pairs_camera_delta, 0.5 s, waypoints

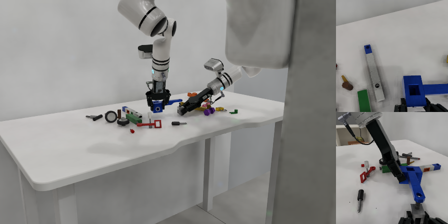R 60 -7 1194, -81 58 -7, -26 -25 93, 22. L -39 -23 1134, -7 74 67, 97 -11 23, 36. Camera 318, 0 -97 -26

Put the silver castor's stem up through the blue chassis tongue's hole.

R: position x=+0 y=+0 z=+0 rotation rx=+0.0 ry=+0.1 rz=-0.1 grip=-22 | L: position x=+2 y=+5 z=+2 rotation rx=+0.0 ry=+0.1 rz=+0.0 grip=-36
